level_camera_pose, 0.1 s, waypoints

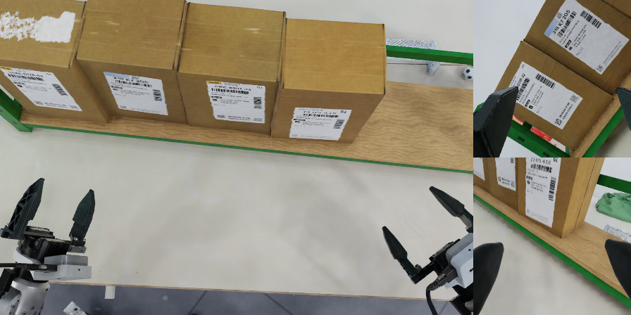R 239 689 130, -58 7 81, 80 -14 59, 81. L -233 677 155, 38 -26 89, 52 85 2, 81. Camera 827, 0 96 29, 100 0 0
R560672283442507581580486559081 L442669289538474589552585502081

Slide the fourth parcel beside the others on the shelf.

done
